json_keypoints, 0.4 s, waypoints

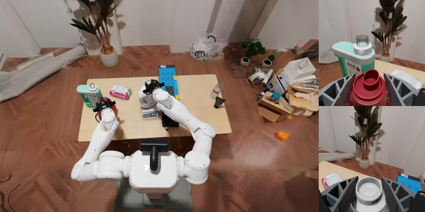R 597 46 324, 85 38 -36, 43 -90 5, 41. L 489 371 264, 84 44 -33, 46 -89 0, 42. Camera -179 -6 1351, 50 -2 -87, 0 -100 2
{"right": {"points": [495.2, 0.3, 367.5, 584.1, 73.8, 322.7, 610.3, 18.9, 325.9]}, "left": {"points": [388.7, 318.8, 304.2, 503.5, 343.5, 264.4, 474.7, 398.8, 264.6]}}

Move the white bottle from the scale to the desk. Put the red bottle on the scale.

{"right": {"points": [494.8, 1.1, 376.1, 593.0, 57.2, 334.7, 601.7, 39.2, 335.7]}, "left": {"points": [388.8, 318.3, 328.7, 494.1, 362.3, 290.4, 484.9, 380.0, 290.6]}}
